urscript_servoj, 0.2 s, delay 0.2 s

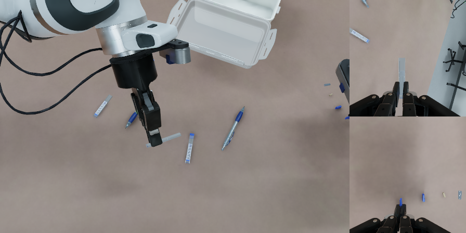R joints 31 2 -17 -160 6 162 -91, 370 -447 38, 2 0 -100, 99 17 2, 3. L joints -6 31 -46 -111 -23 114 29, 253 29 171, -67 -24 -71, -64 -29 71, 10. Camera 0 -3 799, 43 -1 -90, 0 -100 1
servoj([0.5428, 0.0385, -0.2908, -2.7977, 0.1027, 2.8354, -1.5944]) # right
rq_move(245) # right
servoj([-0.1030, 0.5371, -0.8012, -1.9360, -0.3951, 1.9974, 0.5030]) # left
rq_move(227) # left

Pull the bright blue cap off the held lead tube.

servoj([0.5344, 0.1272, -0.2633, -2.7528, 0.1964, 2.8526, -1.6780]) # right
rq_move(255) # right
rq_move(231) # left
